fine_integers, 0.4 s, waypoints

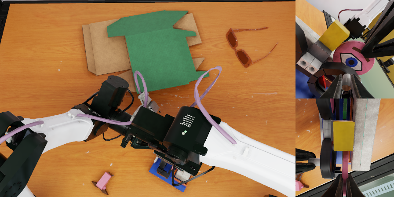R 139 -70 158, 8 -4 -100, -51 -86 0, 6. L 176 -27 125, -48 -87 -12, -67 27 69, 11. Camera -7 -6 850, 40 2 -92, 0 -100 -2
13935,-6954,15756,30078,-8181,1345,588,17593,-2669,12495,13508,-10287,2204,1057

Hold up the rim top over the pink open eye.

13895,-6941,15799,30102,-8188,1314,0,16844,-2229,13041,13103,-11076,2910,736
